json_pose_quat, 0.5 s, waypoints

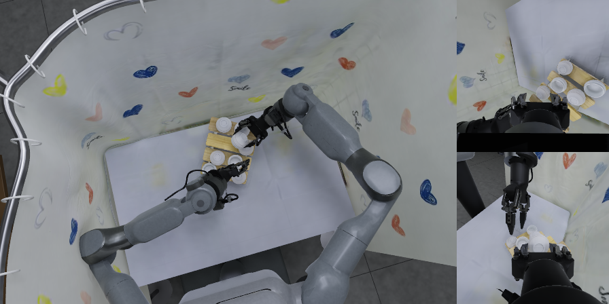R 528 -172 259, -10 62 -78, 88 42 22, 61. L 447 -152 248, 34 -59 -73, 7 79 -61, 71. Camera 245 -47 1587, 19 -5 -98, -27 -96 0
{"right": {"position": [0.528, -0.172, 0.259], "rotation": [0.209, -0.471, -0.817, -0.258], "gripper": 0.061}, "left": {"position": [0.447, -0.152, 0.248], "rotation": [0.174, -0.022, 0.930, -0.324], "gripper": 0.071}}

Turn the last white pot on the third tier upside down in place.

{"right": {"position": [0.549, -0.086, 0.221], "rotation": [0.064, -0.326, -0.939, -0.088], "gripper": 0.050}, "left": {"position": [0.441, -0.133, 0.182], "rotation": [0.316, 0.117, 0.926, -0.167]}}
